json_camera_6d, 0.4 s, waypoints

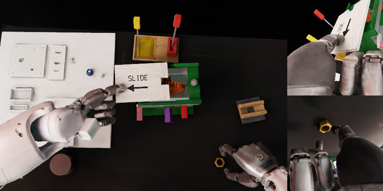R 243 196 901, -29 25 92, 10 97 -23, 35, tips -45 -75 199, -41 -116 198, -20 -78 101, 0 -78 92, 18 -85 81. L -54 -18 830, 93 -37 9, 0 25 97, 6, tips -42 90 190, -41 103 189, -20 76 99, 0 77 93, 18 84 83. Camera 965, 0 -24 -97
{"right": {"position": [0.243, 0.196, 0.901], "rotation": [0.951, -0.027, 0.309, 0.104, 0.967, -0.234], "gripper": 0.035, "thumb": [-0.045, -0.075, 0.199], "index": [-0.041, -0.116, 0.198], "middle": [-0.020, -0.078, 0.101], "ring": [0.000, -0.078, 0.092], "little": [0.018, -0.085, 0.081]}, "left": {"position": [-0.054, -0.018, 0.830], "rotation": [0.379, 0.896, -0.233, 0.002, 0.251, 0.968], "gripper": 0.006, "thumb": [-0.042, 0.090, 0.190], "index": [-0.041, 0.103, 0.189], "middle": [-0.020, 0.076, 0.099], "ring": [0.000, 0.077, 0.093], "little": [0.018, 0.084, 0.083]}}

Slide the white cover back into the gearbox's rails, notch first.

{"right": {"position": [0.243, 0.196, 0.901], "rotation": [0.951, -0.027, 0.309, 0.103, 0.967, -0.234], "gripper": 0.038, "thumb": [-0.045, -0.076, 0.199], "index": [-0.041, -0.116, 0.198], "middle": [-0.020, -0.078, 0.101], "ring": [0.000, -0.078, 0.092], "little": [0.018, -0.085, 0.081]}, "left": {"position": [-0.050, -0.017, 0.835], "rotation": [0.370, 0.899, -0.234, 0.002, 0.251, 0.968], "gripper": 0.000, "thumb": [-0.042, 0.090, 0.190], "index": [-0.041, 0.103, 0.189], "middle": [-0.020, 0.076, 0.099], "ring": [0.000, 0.077, 0.093], "little": [0.018, 0.084, 0.083]}}
